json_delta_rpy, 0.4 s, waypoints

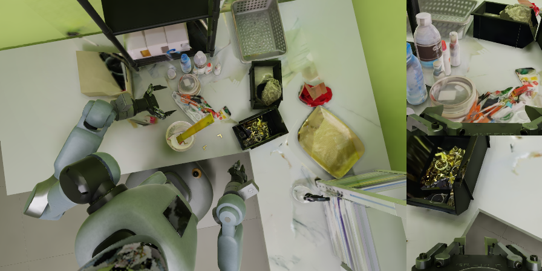R 353 -62 67, 48 20 -86, 2 -98 -21, 24. L 294 333 127, 78 -22 -59, -26 -97 2, 103. Camera 258 89 1052, 5 5 -100, 78 -62 1

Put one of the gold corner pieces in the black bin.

{"right": {"position": {"x": -1.5, "y": 142.0, "z": -9.5}, "rotation": {"roll": -4.3, "pitch": 15.5, "yaw": -9.8}}}
